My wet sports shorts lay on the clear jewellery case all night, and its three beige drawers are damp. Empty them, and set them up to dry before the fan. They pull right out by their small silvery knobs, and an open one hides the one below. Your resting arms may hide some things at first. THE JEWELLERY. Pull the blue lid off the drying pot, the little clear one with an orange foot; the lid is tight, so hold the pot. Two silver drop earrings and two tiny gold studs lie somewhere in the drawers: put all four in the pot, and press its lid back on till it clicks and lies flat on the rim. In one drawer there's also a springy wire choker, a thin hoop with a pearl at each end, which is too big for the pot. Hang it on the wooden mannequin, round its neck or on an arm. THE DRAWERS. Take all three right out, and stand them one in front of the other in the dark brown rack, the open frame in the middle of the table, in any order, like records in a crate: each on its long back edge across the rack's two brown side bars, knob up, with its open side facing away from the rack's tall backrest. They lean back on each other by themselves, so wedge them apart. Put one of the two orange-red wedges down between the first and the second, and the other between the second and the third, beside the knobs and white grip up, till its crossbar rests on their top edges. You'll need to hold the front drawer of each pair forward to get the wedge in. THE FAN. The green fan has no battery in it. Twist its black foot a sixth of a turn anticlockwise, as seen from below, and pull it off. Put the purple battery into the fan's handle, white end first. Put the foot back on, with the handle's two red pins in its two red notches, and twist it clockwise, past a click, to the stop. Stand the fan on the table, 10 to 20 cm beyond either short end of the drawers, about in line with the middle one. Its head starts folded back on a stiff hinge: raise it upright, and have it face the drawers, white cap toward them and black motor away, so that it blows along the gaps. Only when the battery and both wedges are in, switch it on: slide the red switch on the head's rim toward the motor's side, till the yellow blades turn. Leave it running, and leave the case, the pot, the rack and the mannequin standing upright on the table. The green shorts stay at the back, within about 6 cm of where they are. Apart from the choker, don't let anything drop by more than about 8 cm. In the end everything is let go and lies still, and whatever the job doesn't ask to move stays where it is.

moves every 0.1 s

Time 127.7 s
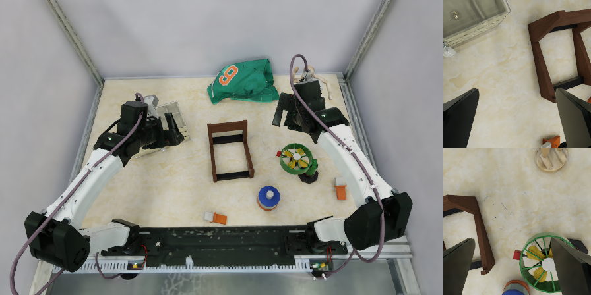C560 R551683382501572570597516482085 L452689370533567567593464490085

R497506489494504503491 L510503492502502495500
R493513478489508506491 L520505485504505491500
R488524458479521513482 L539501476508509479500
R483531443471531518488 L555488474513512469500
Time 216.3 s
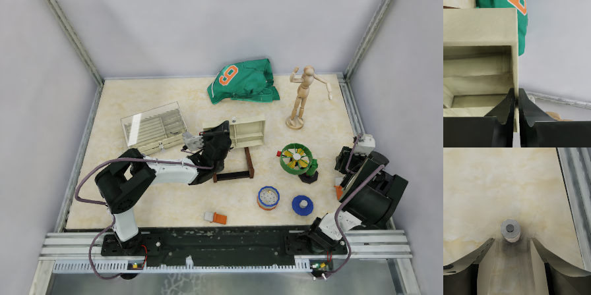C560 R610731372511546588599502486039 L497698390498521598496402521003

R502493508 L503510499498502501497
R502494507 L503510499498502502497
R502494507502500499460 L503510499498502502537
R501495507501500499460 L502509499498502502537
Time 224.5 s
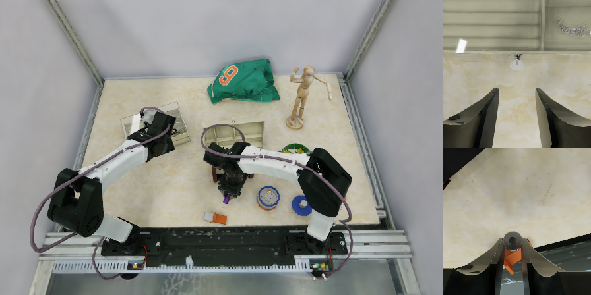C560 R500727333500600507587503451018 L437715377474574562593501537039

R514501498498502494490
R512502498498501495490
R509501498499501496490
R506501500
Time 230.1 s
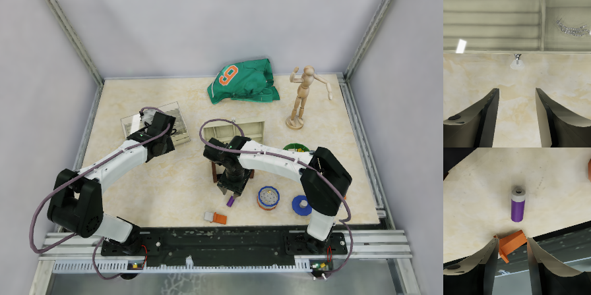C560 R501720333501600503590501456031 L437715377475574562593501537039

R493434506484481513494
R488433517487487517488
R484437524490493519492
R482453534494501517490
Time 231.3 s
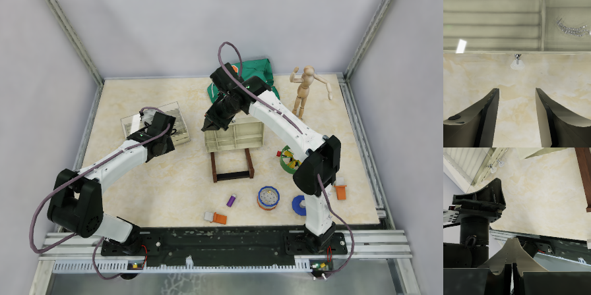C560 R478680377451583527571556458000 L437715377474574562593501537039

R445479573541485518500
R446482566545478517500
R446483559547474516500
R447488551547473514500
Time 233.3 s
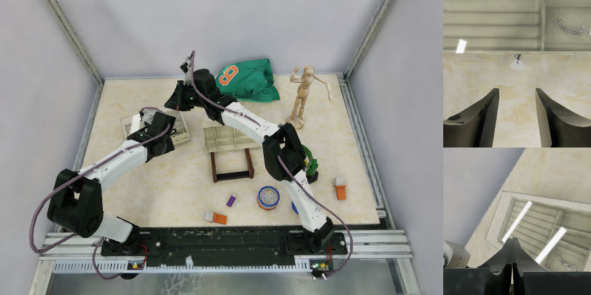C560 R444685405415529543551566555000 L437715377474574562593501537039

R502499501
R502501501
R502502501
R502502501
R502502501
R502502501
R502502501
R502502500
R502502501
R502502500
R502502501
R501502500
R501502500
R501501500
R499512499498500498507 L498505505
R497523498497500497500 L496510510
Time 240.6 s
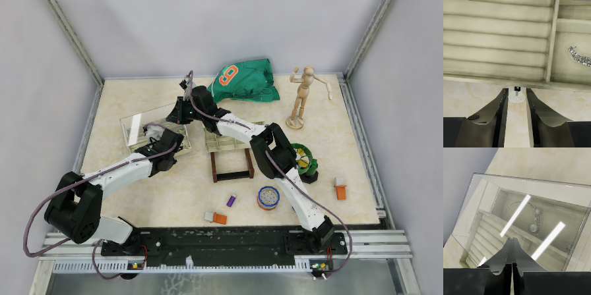C560 R440707405414531540550566556000 L438723367470572562591503541019

R505534494493501492500 L510504483499503496500
R505534494493501492500 L511504483498504496500
R505534494493501492500 L512504483498505496500
R505534494493502492500 L513503484498506496500
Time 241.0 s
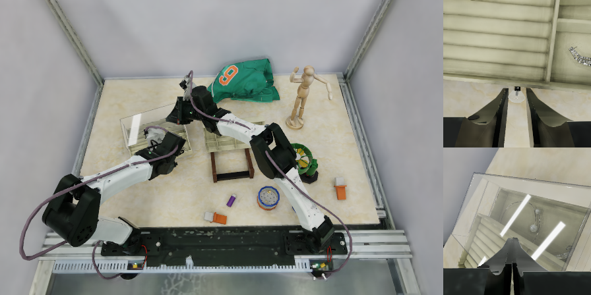C560 R440707405414531540550566556000 L439723365469572563591504540019

R505534494493502492500 L512504486498505495500
R506534494493502492500 L512503489498505495500
R506534494493502492500 L511504491498504495500
R506534495493502492500 L511504492499504495500
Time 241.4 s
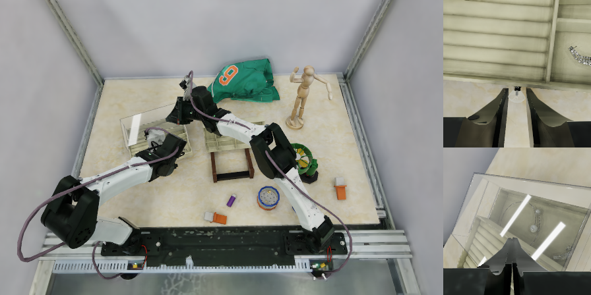C560 R440707405414531540549566556000 L439723363470572563592504540019

R506534494493502492500 L511503492499504494500
R506534494493502492500 L511503492499504494500
R506534494493502492500 L511503493498504495500
R506534494492502491500 L510504495498503495500
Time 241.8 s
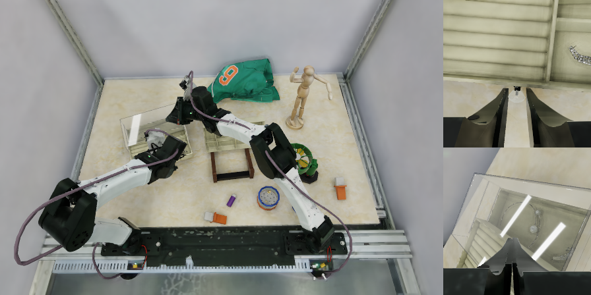C560 R440707405413531540549566556000 L440723361471572563592504538019

R506534495492502491500 L509503498498503496500
R506534495492502491500 L507502500500501496500
R506534495492502491500 L507501501500501496500
R506533495493502492500 L506501501500501497500
R506533495493502492500 L506501501500501497500
R506533495493502492500 L506501501500501497500
R506534494492502491500 L506501501500501497500
R506534494492502491500 L506501501500501497500
R506534494492502491500 L505501501500501497500
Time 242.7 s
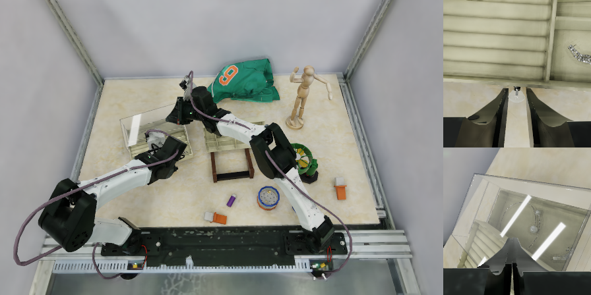C560 R440707405413531540549566556000 L440723361472573562593503538019

R506534495492502491500 L505501501
R506533495492502491500 L505501501
R506533495493502492500 L504501501
R506533495493502492500 L503501501
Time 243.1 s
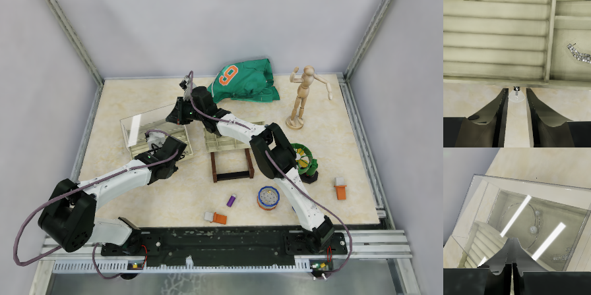C560 R440707405413531540549566556000 L440723361473573562593502537019

R506533495493502492500 L503501501
R506534494492502491500 L503501501
R506534495492502491500 L502501501
R506532495493502492500 L502501501
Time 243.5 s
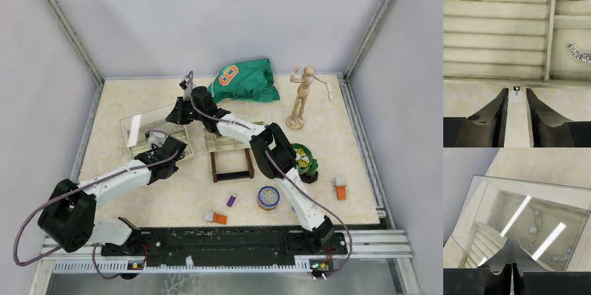C560 R440707405413531540549566556000 L441723361474573562593502537019

R507520496494502493490 L499501500500500499517
R507507496495502494500 L497501500500500499517
R509493496495503495500 L495499501501499501513
R511478496496503496500 L489493506504497505500
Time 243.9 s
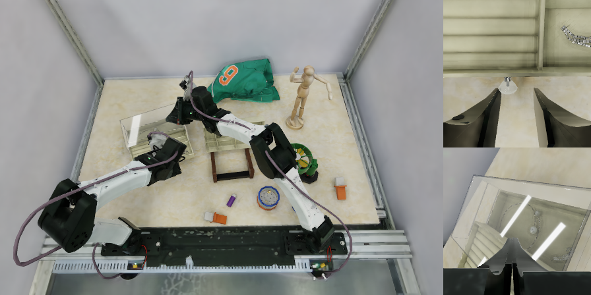C560 R440707405414531540550566556000 L444726359482578559594497533035

R511473496496503497500 L485490508506496506500
R510461497498503499500 L484490509506496507500
R509452499500503501500 L484490509506495507500
R507444501503502503500 L484490509506495508500
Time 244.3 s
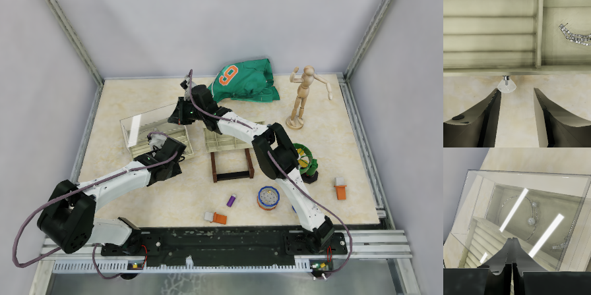C560 R442707404416538539554567551000 L444726359482578560594496533035

R506438503504502505500 L485491508505496508500
R504437504506502506500 L486492508505496507500
R504432505508502508500 L489493506504497506500
R503428506509502509500 L491494505503497504500
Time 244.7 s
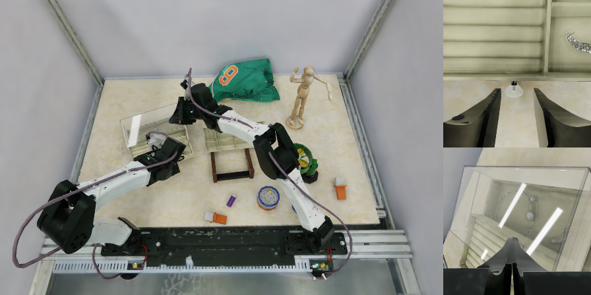C560 R443707403418542538556567549000 L442725360478576561594499535035

R502428506510502510500 L495495504503498503500
R501428507510501510500 L497496503
R501428507510501511500 L500497502
R501428507511501511500 L501498501
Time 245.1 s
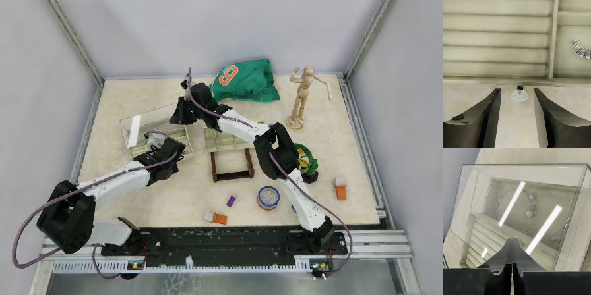C560 R444707403418543538557566548000 L440724360474574563593501537035

R500428508511501511500 L502499501
R500428508511501511500 L502500500
R500426508511501511500
R500430506511501511500
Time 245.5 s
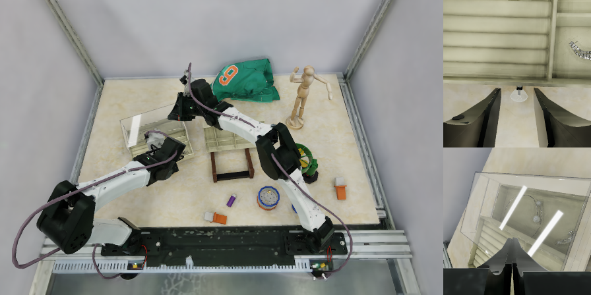C560 R443699404417538540555566551000 L440724361474574563593501537035

R500443503509501509500
R500462502506501506500
R500473503504501505500
R500477504504501505500
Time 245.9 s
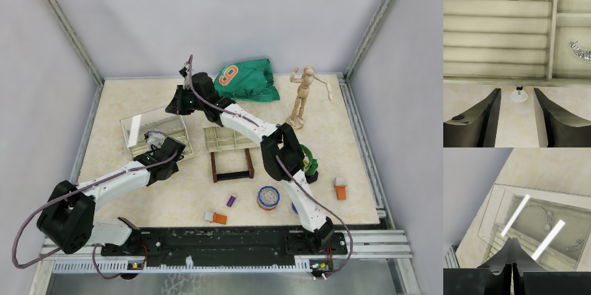C560 R443691404415534541552566554000 L440724361474574563593501537035

R500479504504501504500
R500480503503500504500
R500480503503500504500
R500481503503501504500
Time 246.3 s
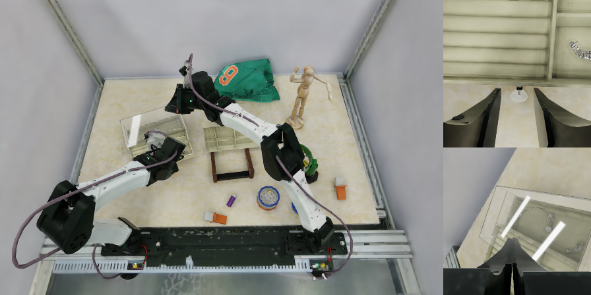C560 R443689404415533542552566554000 L440724361474574563593501537035

R500485502503501503500
R500486502502500503500
R500486502502500503500
R500486501502500503500
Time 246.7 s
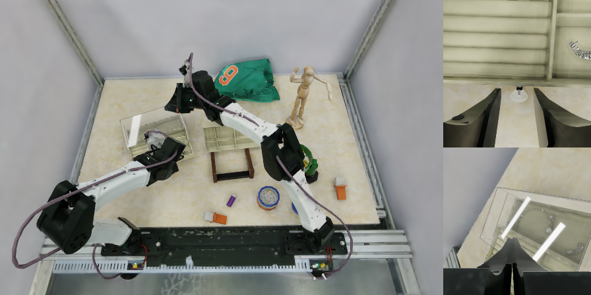C560 R443688404415532542552566554000 L440724361474574563593501537035

R500489501502500503500
R500492500
R499497500
R500503499
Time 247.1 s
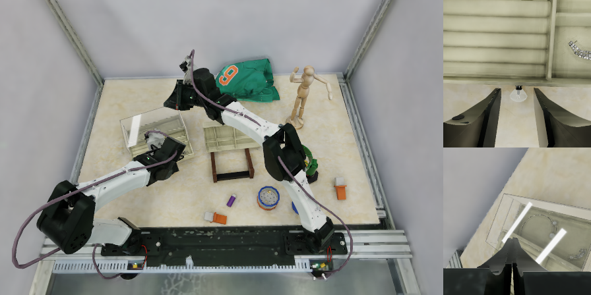C560 R443684405414528543550566556000 L441724361475574563593501536035

R500507500
R500508499
R500508499
R500508499
R500508499
R500508499
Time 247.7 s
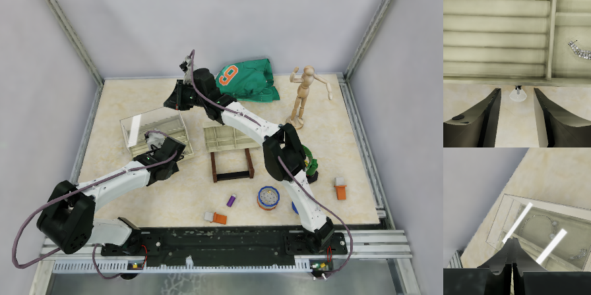C560 R443684405414528543550566556000 L441724361475574563593501536035

R500506499
R500505500
R500504500
R500503500
R500503500
R500503500
R500503500
R512499503500503498500 L501491497
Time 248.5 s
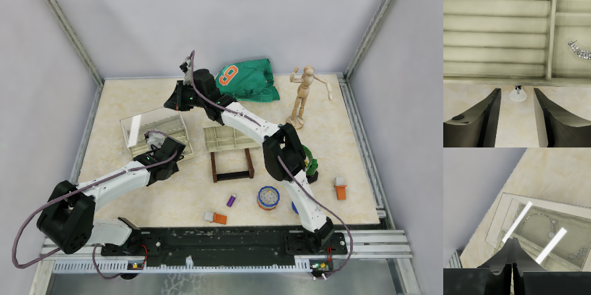C560 R443685405414529543550566556000 L441724361475574563593501536035

R525495505500506497500 L503483493
R550488512502512493500 L501474493500500501500
R571472519506517490500 L497470492501499503500
R585461521508520488500 L491466499503499507500
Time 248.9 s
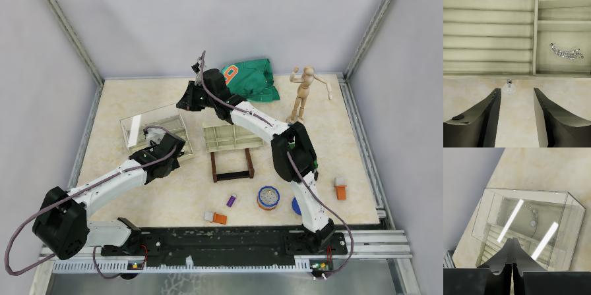C560 R457685408421535551560564548000 L443715361478572566594496535035

R590459520509521487500 L487463506505499510500
R591473505504522484514 L487466510505499509500
R590491492498522480508 L488470511505499507500
R590505474492524476510 L488482505503498506500
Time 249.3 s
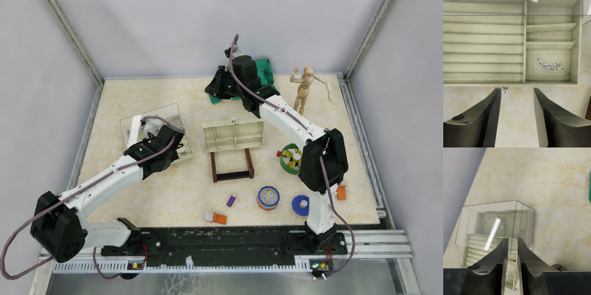C560 R485673411439539569576554536009 L444705365477567571594495534035

R591510462490526473500 L488492500501498506500
R592511453486528474512 L488498497499498506500
R594510450484531475510 L488500497499498506500
R593511450481533479513 L489500497499498506500
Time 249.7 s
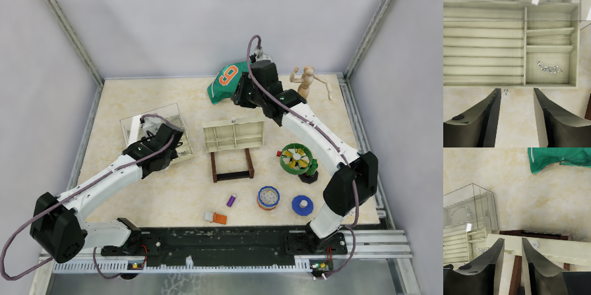C560 R509670398466555576591541512020 L443703366476566571594496535035

R593517448477536482507 L490500497499498505500
R592523448473538485509 L491500498499498505500
R590526447471539487505 L494500498499499503500
R589525451470537488513 L496499500
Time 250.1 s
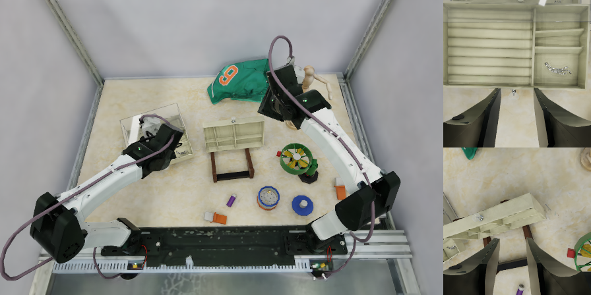C560 R534674385497573569592529473031 L441703365473566570593500536035

R588520454471536489510
R586519459471533493511
R583523461470531497505
R579530464469523501507
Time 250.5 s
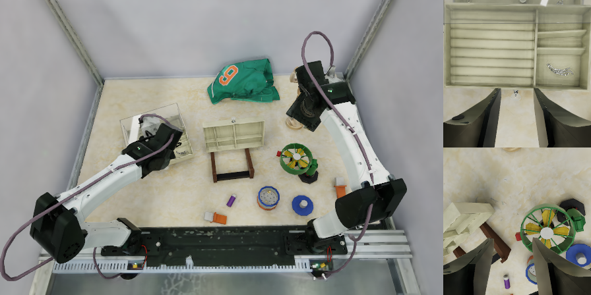C560 R562678377521586547576516437044 L440703365472565570593501536035

R573536467468516505500
R570543469468502506500
R570546469468489506500
R560549469469475505500
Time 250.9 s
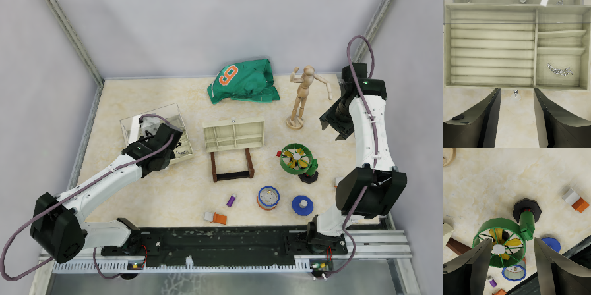C560 R588688370521595522566503425047 L440703365472565570593501536035

R551553468469466506500
R534555468469458508500
R525555470470455509500
R514552472472453511500
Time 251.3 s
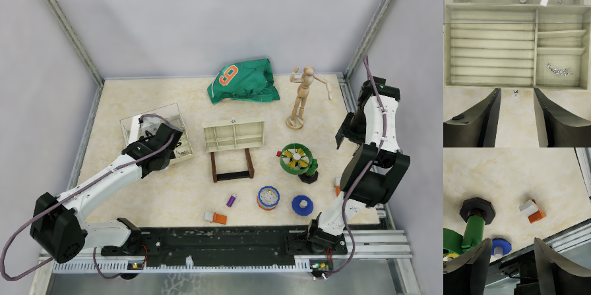C560 R601704362511599501586491449047 L440703365472565570593501536035

R507548473473453512500
R501543474473455513500
R498541474473458512500
R494536475475466511500
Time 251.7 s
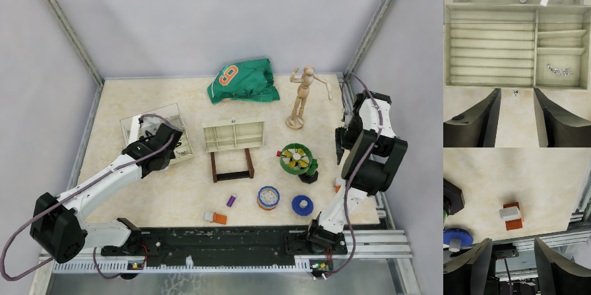C560 R602717356504599483599493486047 L440703365472565570593501536035

R490532476477473510500
R491520482482481507500
R494510485487487504500
R497504487490491502500
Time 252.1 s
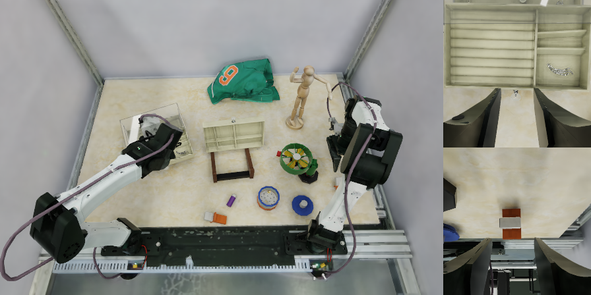C560 R601723354502597475600498502047 L440703365472565570593501536035

R497501488491493502500
R496501488491494502500
R496500488491495502500
R496500488491496501500
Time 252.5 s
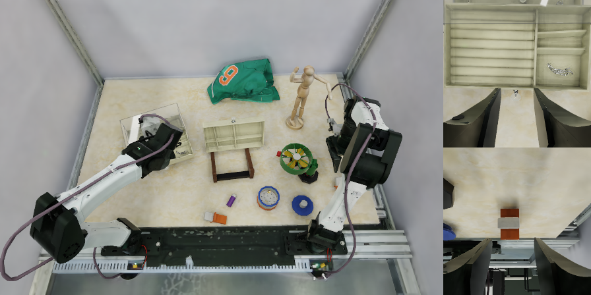C560 R601724353503596473600499505047 L440703365472565570593501536035

R496500489492497501500
R497499491494499501500
R498498494497500501500
R499499497
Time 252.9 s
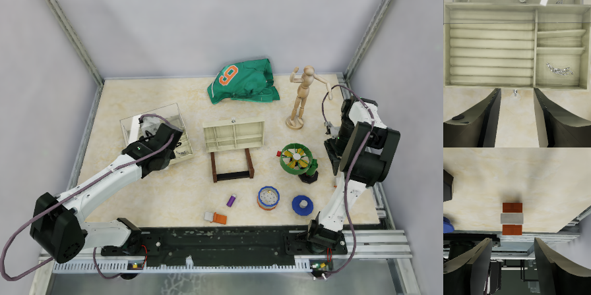C560 R600724351502595468600500508047 L440703365472566570593501536035

hold
hold
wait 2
L503503502496493494500
L505506504492486489500
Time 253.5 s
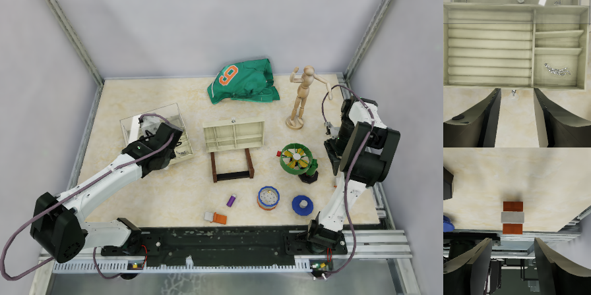C560 R600723350502594467600500508047 L441702366473566570593498538035

L511515500485470477491
L515526491478459468491
L516530487474454467490
L515527486473454470500
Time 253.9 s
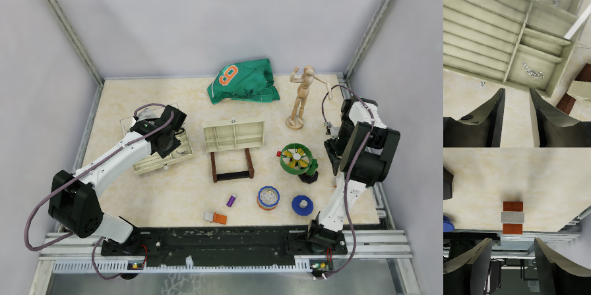C560 R600723350502594467600500508047 L447706370474583550572482567025

L513523489474454475500
L513520491474455478500
L510520493475456482500
L508520495475458486500
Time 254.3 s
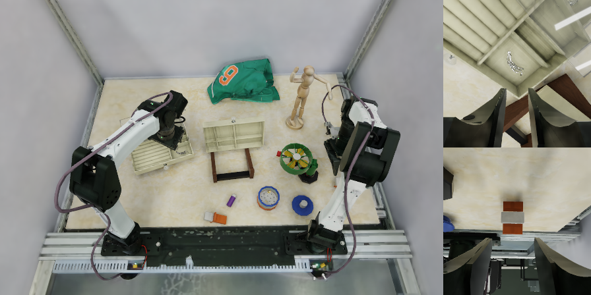C560 R600723350502594467600500508047 L452710375481595524534483592023

L504519496478466491500
L501518496480473495500
L497513490484483499500
L495508485487490501500
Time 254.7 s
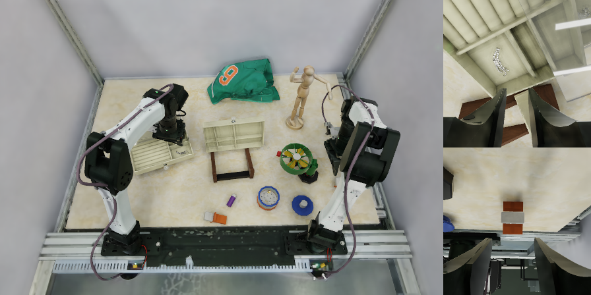C560 R600724350502594467600500508047 L455714380485599509511492599023

L494506481490494502500
L493505481491496502500
L493505483492497502500
L493505483492498502500
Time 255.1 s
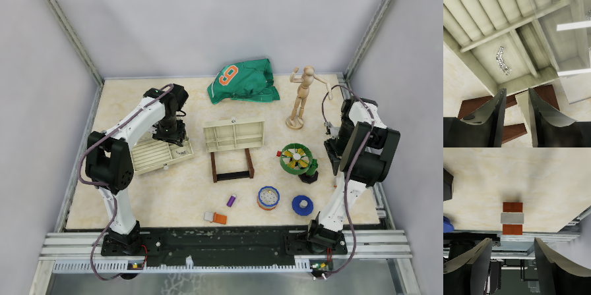C560 R600724351502595468600500508047 L455714379485599506508495600023

L494505484492498502500
L494505487494499502500
L496504491495499502500
L497504494497500501500
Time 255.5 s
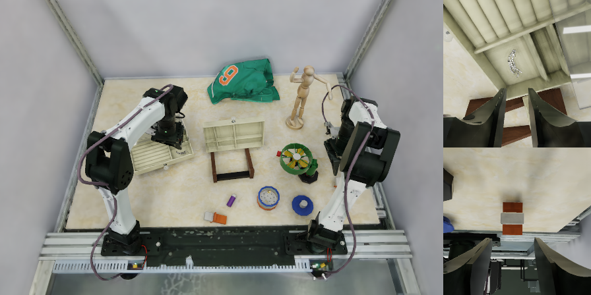C560 R600724351502595468600500508047 L453714376484599501507500600023

L498504497
L499504499
L500502500
hold
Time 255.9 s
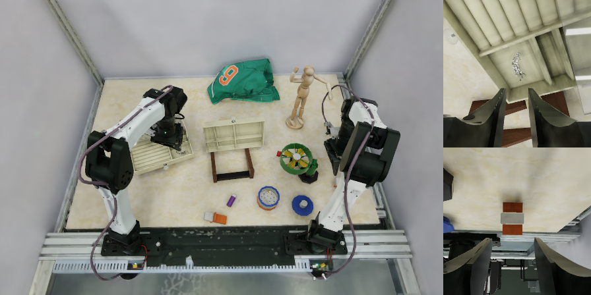C560 R600724351502595468600500508047 L453715375484599500506501600023

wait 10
L501509500
L500516499
L500517499
L501515503
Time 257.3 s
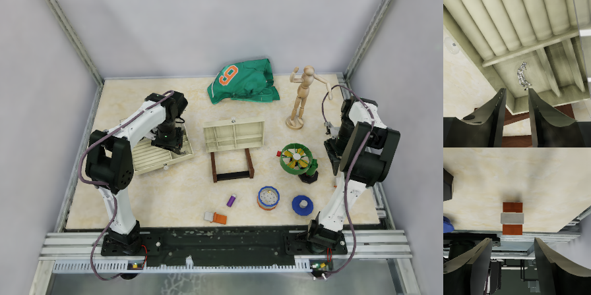C560 R600724351502595468600500508047 L452719374483599498507503600023

L503511506503500499500
L502511506503500499500
L502510505
L502506505
